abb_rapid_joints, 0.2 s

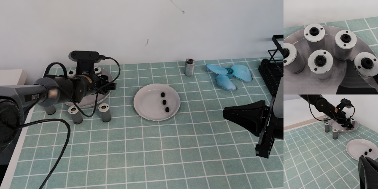R joints 4 82 -31 -79 -54 46, 298 -122 194, 50 81 -32, 85 -53 -1, 0. L joints -10 126 -81 2 -2 -3, 560 187 40, 75 -15 -65, -19 -98 0, 30. Camera 18 36 566, 67 3 -74, -1 -100 -5
T_ROB_R: MoveAbsJ [3.9,81.9,-30.6,-78.5,-54.4,45.7], vmax, fine, tool0;
T_ROB_R: g_MoveTo 0.0;
T_ROB_L: MoveAbsJ [-9.6,125.6,-80.8,1.7,-1.9,-3.0], vmax, fine, tool0;
T_ROB_L: g_MoveTo 29.8;

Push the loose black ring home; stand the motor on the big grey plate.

T_ROB_L: MoveAbsJ [-9.5,125.9,-80.4,0.4,-2.9,-1.8], vmax, fine, tool0;
T_ROB_L: g_MoveTo 14.0;
